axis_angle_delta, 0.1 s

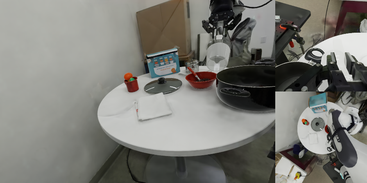R 431 -79 275, -30 76 -58, 92 39 3, 22. Camera 189 462 345, 78 -49 -39, -59 -78 -22

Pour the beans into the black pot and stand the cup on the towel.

position: 3.5 6.9 -1.1; rotation: -0.88 -0.39 0.26 22.0; gripper: 0.0
